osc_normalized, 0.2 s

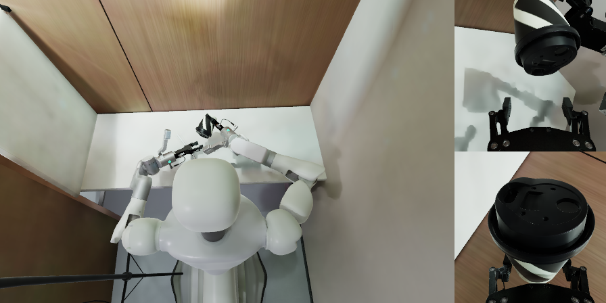R 586 26 222, 78 50 -37, 4 54 84, 67. L 477 101 149, 49 -86 -11, -63 -44 64, 70. Camera -113 -45 1230, 45 0 -89, -1 -100 0

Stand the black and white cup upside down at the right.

[0.003, 0.006, 0.001, -0.530, -0.332, 0.245, -0.82, 0.005, -0.012, -0.008, -0.046, 0.045, -0.039, -1.00]
